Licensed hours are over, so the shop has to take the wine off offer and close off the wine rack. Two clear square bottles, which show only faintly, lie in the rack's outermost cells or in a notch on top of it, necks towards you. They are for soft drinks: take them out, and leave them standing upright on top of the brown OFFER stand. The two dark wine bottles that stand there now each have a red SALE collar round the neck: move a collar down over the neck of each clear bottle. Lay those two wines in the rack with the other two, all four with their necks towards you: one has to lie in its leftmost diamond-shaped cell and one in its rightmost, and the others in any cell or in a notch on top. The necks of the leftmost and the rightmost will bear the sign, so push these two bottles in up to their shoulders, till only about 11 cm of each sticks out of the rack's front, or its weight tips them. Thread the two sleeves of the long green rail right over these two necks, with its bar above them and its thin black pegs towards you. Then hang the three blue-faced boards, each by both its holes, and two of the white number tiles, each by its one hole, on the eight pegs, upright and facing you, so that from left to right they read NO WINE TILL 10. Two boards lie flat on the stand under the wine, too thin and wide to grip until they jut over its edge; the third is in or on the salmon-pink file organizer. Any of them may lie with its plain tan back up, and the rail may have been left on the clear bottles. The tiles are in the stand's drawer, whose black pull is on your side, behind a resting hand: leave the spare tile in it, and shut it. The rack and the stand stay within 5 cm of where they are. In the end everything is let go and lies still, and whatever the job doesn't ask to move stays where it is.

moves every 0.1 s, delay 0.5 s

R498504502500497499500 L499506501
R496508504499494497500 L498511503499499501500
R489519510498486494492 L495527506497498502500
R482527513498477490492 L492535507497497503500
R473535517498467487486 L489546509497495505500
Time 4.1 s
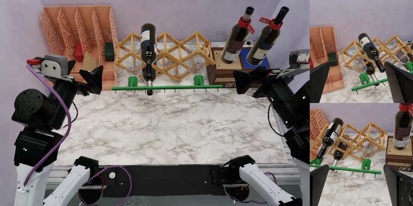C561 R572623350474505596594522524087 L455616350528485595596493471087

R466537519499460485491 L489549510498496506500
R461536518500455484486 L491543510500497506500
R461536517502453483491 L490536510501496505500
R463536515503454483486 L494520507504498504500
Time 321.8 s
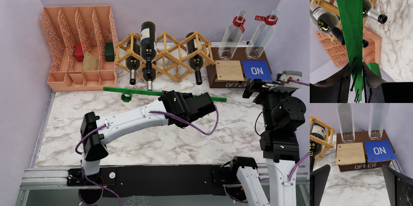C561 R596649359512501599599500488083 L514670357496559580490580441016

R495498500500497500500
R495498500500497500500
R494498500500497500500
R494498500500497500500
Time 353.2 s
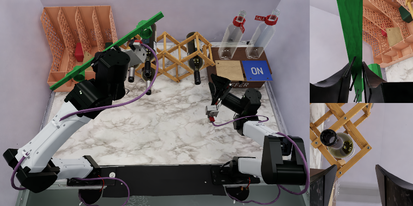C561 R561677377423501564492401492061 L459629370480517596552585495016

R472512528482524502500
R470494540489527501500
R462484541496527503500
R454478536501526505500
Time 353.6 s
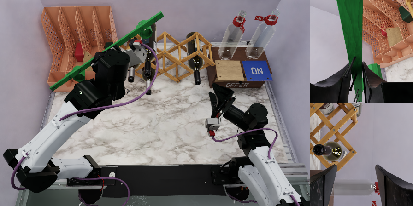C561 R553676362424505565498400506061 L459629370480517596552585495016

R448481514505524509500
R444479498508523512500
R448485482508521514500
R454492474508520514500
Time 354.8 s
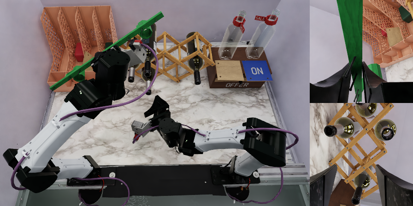C561 R500692359452517586497402518061 L459629370480517596552585495016

R480498568510496493500
R483498565510494493500
R484497546509492494500
R483494532508492496500
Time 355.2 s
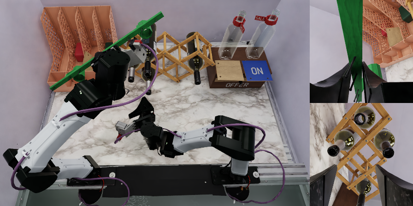C561 R486695366456511589497401511061 L459629370480517596552585495016

R485492518506493498500
R488489511505494501500
R491489506504496502500
R494490505503497503500
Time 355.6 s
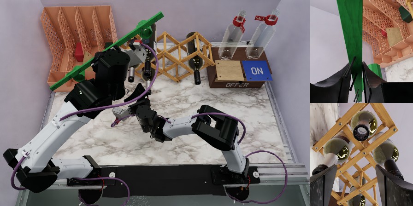C561 R485699385458510590489401506061 L459629370480517596552585495016

R495491505503498503500
R496492505502499504500
R496492505502499504500
R497492505502500504500
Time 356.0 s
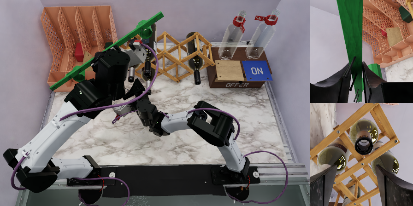C561 R482699388454509588484401502061 L459629370480517596552585495016

R497492505502499504500
R497492505502500504500
R497492505502500504500
R497492505502500504500
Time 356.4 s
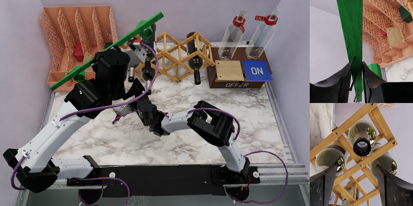C561 R482699388453509588484401501061 L459629370480517596552585495016

R497492505502499504500
R497492505502499504500
R498493504502500503500
R498494503
R497494503
R498495503
R498495502
R498496502
R498496502
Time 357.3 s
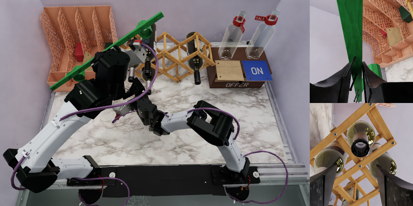C561 R481698389453508588485401500061 L459629370480517596552585495016

R498496502
R498496502
R498496502
R498496502
R499496502
R500498501
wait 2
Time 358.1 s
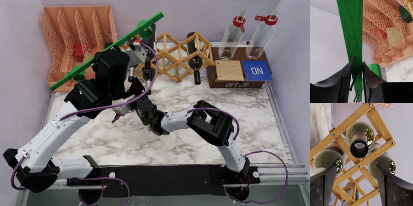C561 R481698389453507588486401500061 L459629370480517596552585495016

hold
R498501506499499499500
R496503510
R491504519
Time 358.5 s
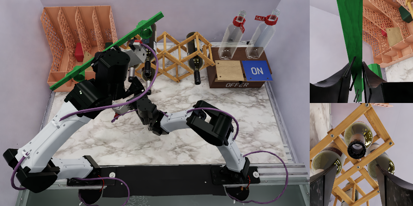C561 R481697389452506588487401499061 L459629370480517596552585495016

R487506525
R485509525497499497500
R486510523497499496500
R488510518497499496500
R489510515497498496500
R492511510497498496500
R495510506497499496500
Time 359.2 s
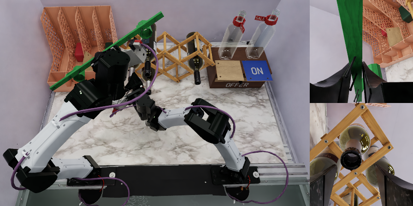C561 R478696397453503588490401498061 L459629370480517596552585495016

R497509502497499496500
R497508500498499496500
R498505499498499498500
R498502498499500499500
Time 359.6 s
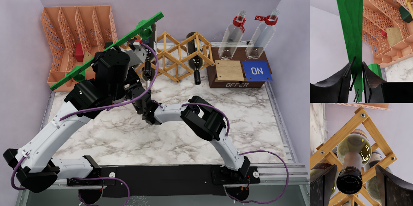C561 R474696402453504588489401498061 L459629370480517596552585495016

R498502499499500499460
R499502499499500499460
R498503499499500499460
R498503498499500499471
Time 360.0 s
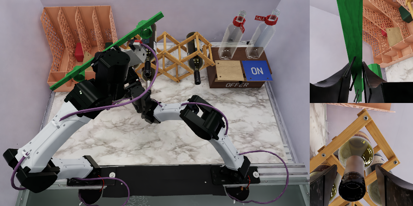C561 R474697403452505588488401499061 L459629370480517596552585495016

R498502498499500499471
R498502499499500499471
R498503498
R498502498
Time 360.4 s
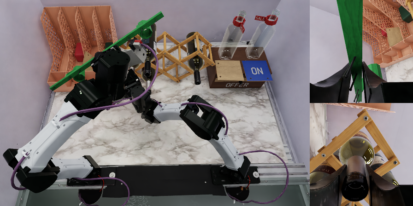C561 R474697403452505588488401499030 L459629370480517596552585495016

R498503498
R498503498
R498502498
R498502498
R498502498
R498502498
R498503498
R498503499
R499502499
R499502499
R499502499
R499502499
R499502499
R499502499
R499502500
R500502500
R500503500
R500503500
R500502500
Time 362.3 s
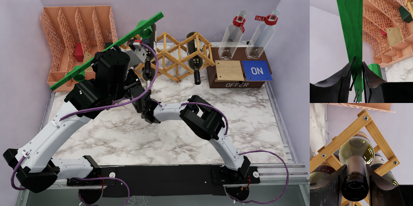C561 R474697403452505588488401499030 L459629370480517596552585495016

R501503500
R500503500
R500503500
R500503500
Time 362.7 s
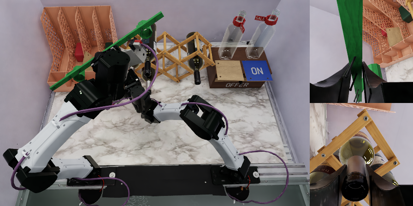C561 R474697403453505588488401499030 L459629370480517596552585495016

R506460496506499508490
R511418492513499516490
R511418486513499516490
R511419480513499517490
R511423478512500518490
R509427476512500517490
R509428479513500517490
R510428483513501517490
R510428487513500518490
R510428489513501518490
R505467494506500509490
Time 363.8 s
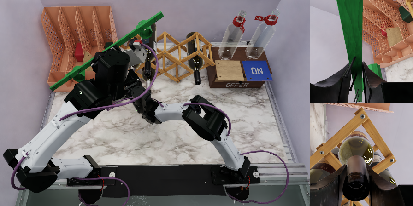C561 R474695400452506587488401500030 L459629370480517596552585495016

R501506498499500500490
R501505498499500500533
R501502498500500500533
R501502498500500501531
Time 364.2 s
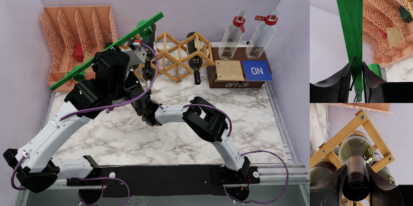C561 R474695399452506587487401500030 L459629370480517596552585495016

R501501498
R501501498
R501501498
R501501498
R501501498
R501501498
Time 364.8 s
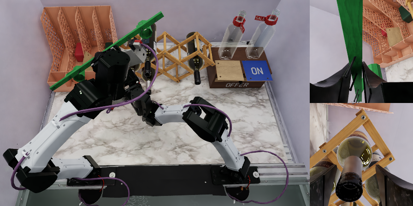C561 R474695399452507587487401500061 L459629370480517596552585495016

R501501498
R501501498
R501502498
R501502498
R501503498
R500503498
R500503498
R500504498
R500503498
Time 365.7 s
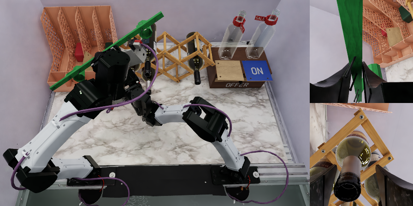C561 R475695398452505587488401500061 L459629370480517596552585495016

R501503498
R501503498
R501504498
R500503498
R500503498
R500503499
R500503498
R500503499
R500503498
R500503498
R500503499
R500503499
R500503499
R500503498
R505496490
R511489482500500501500
R517489471
R522479464500500505500
R524476463500499509500
R524486463498497509500
R531492459491491516505
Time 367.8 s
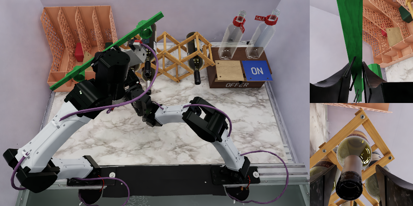C561 R475698397452508587486401501061 L459629370480517596552585495016

R538493454485486523505
R542488448481481531508
R538479445479478538505
R537478449478479540508 L505502499499501501490
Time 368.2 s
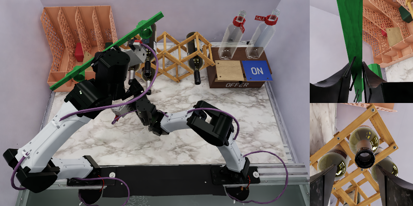C561 R481700385449510586485401503062 L459629370480517596552585495016

R539483453477480539505 L509505497498502502490
R544484462476483537507 L525518496494505506490
R550482469476487536500 L540530494490507509490
R554479476475491534505 L557545494485509514490
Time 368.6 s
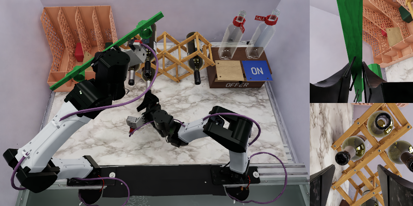C561 R497704370438516577500402520070 L459629370480517596552585495016

R556478480475493532500 L564555493482510517490
R561482486473495529500 L564557492481510518490
R564494489470496523500 L561555489481509518490
R566507492465496519500 L560552488482509517490
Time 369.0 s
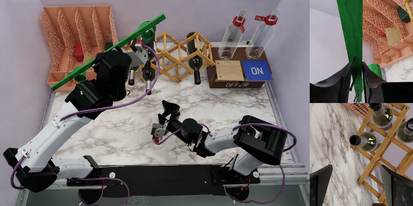C561 R513703357424510564526414544078 L464631369484520597550586491016

R565518493460495516500 L562553487481510516490
R561526493455493515505 L562555487480512517490
R556523492454491517505 L562556487480512517490
R545506487461489519505 L545543496484510514490
